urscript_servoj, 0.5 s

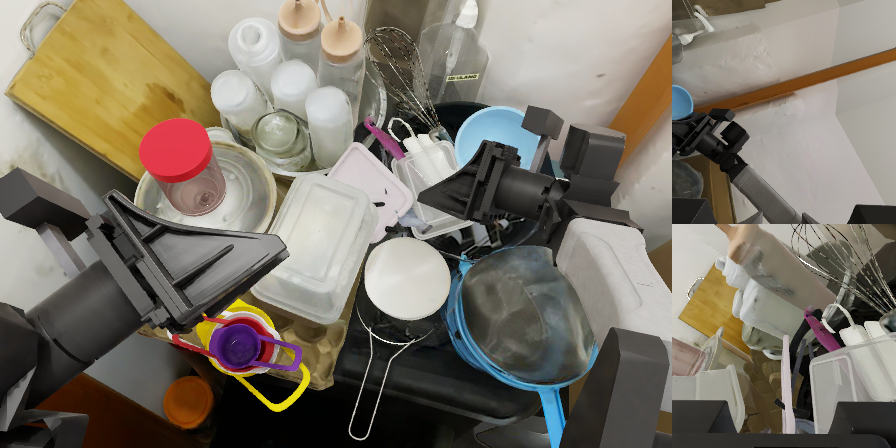R joints 3 135 102 -5 -65 13, 519 -13 153, 29 92 -26, 59 -38 -71, 23. L joints 9 47 34 26 45 -82, 273 93 396, 80 -58 17, -30 -14 94, 34. Camera 125 -6 729, 48 15 -86, 28 -96 -1
servoj([0.0484, 2.3572, 1.7833, -0.0818, -1.1298, 0.2202]) # right
rq_move(177) # right
servoj([0.1597, 0.8156, 0.5937, 0.4536, 0.7795, -1.4398]) # left
rq_move(138) # left

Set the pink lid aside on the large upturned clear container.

servoj([0.0829, 2.3930, 1.7629, 0.0069, -1.1075, 0.2812]) # right
rq_move(178) # right
rq_move(139) # left
